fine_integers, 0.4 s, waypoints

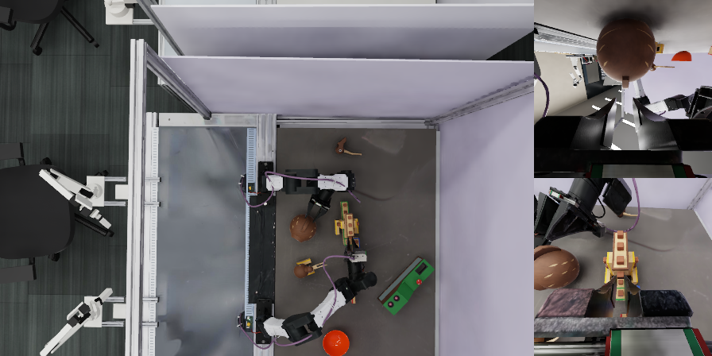R 362 72 117, -7 96 -26, 100 7 1, 13. L 195 169 128, -44 -75 -49, 87 -49 -3, 30. Camera 56 289 2009, -3 2 -100, 100 1 -3
36236,7232,11736,-13384,-14466,-10293,1316,19482,16941,12761,20219,12029,-12120,2996

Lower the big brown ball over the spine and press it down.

36241,7231,11720,-13389,-14471,-10299,0,18182,14146,11274,20326,11825,-11884,2998
